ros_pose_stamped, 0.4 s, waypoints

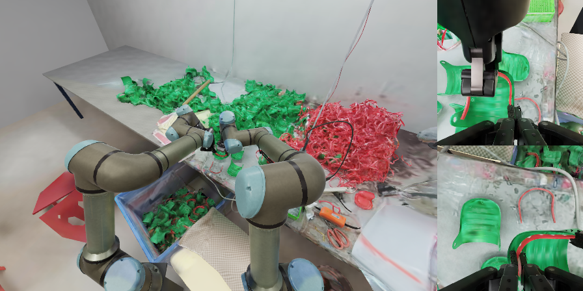R 625 -64 131, 16 -1 -99, 44 90 6, 5. L 622 18 149, -13 -46 -88, -90 43 -10, 2. Camera -89 -36 959, 68 2 -73, 1 -100 -3
right_pose: {position: {x: 0.6246, y: -0.0642, z: 0.1306}, orientation: {x: 0.228, y: 0.970, z: 0.012, w: 0.079}}
right_gripper: {position: 0.0047}
left_pose: {position: {x: 0.6222, y: 0.0183, z: 0.1494}, orientation: {x: 0.506, y: -0.827, z: 0.169, w: 0.180}}
left_gripper: {position: 0.0021}

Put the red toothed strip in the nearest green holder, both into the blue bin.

right_pose: {position: {x: 0.6266, y: -0.0600, z: 0.1285}, orientation: {x: 0.231, y: 0.969, z: 0.011, w: 0.081}}
right_gripper: {position: 0.0000}
left_pose: {position: {x: 0.6221, y: 0.0183, z: 0.1493}, orientation: {x: 0.506, y: -0.827, z: 0.169, w: 0.180}}
left_gripper: {position: 0.0000}
